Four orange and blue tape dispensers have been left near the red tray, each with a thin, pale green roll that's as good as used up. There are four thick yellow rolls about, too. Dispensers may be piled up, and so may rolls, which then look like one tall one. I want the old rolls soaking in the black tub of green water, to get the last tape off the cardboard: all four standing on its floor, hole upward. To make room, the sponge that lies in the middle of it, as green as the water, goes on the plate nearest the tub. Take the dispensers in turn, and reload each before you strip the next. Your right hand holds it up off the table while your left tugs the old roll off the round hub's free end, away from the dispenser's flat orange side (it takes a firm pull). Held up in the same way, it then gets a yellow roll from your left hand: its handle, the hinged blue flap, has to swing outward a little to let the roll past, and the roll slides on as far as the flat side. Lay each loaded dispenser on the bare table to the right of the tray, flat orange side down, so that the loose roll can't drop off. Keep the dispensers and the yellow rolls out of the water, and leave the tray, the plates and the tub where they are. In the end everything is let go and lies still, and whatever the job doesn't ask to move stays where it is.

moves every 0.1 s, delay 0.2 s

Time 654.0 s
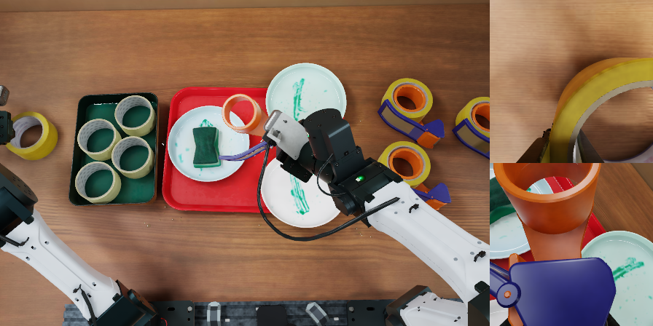C571 R516687323462572559558469575040 L367708340497597525600501506014

L500500498499500500488
L500500498500500500488
L500500498
L500500498
L500500498
L500500498
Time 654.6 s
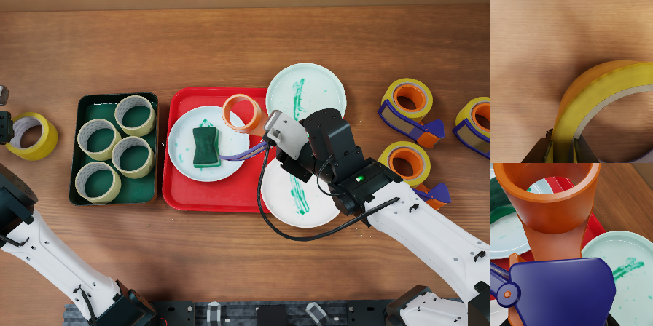C571 R516687323462572559558469575039 L367708340497597525600502506012

L500500498
L500500498
L500500498
L500500498
L501486498
L501472499
L507458505500501502490
L508444517503503506490
L517432531506505510490
L528423538508507512490
